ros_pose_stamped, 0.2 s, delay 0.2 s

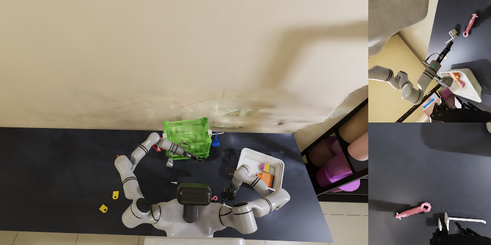R 148 -241 79, -27 15 -95, -21 -97 -9, 23. L 309 -75 335, -25 -90 -36, 63 13 -77, 28. Camera -126 14 1422, 54 2 -84, 3 -100 -1
right_pose: {position: {x: 0.1478, y: -0.2415, z: 0.0792}, orientation: {x: -0.983, y: 0.096, z: 0.145, w: 0.061}}
right_gripper: {position: 0.0226}
left_pose: {position: {x: 0.3087, y: -0.0752, z: 0.3355}, orientation: {x: 0.348, y: 0.746, z: -0.559, w: 0.095}}
left_gripper: {position: 0.0279}

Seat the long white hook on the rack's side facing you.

right_pose: {position: {x: 0.1322, y: -0.2353, z: 0.0805}, orientation: {x: -0.977, y: 0.103, z: 0.168, w: 0.077}}
right_gripper: {position: 0.0232}
left_pose: {position: {x: 0.3087, y: -0.0753, z: 0.3355}, orientation: {x: 0.348, y: 0.747, z: -0.559, w: 0.095}}
left_gripper: {position: 0.0284}
